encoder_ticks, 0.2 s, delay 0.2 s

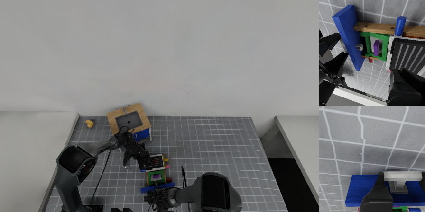R joints 81 107 -42 -35 26 -77, 99 -24 40, 26 5 -96, -16 99 1, 57. L joints -30 111 -58 -46 47 -97, 240 24 102, -16 -53 -83, 97 6 -22, 8. Camera -78 -27 965, 63 1 -78, 1 -100 0
2975,3262,1571,1647,2346,1168,57,1703,3307,1383,1523,2582,945,8

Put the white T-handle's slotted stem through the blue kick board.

2977,3263,1571,1633,2348,1182,72,1719,3299,1465,1389,2616,1221,0
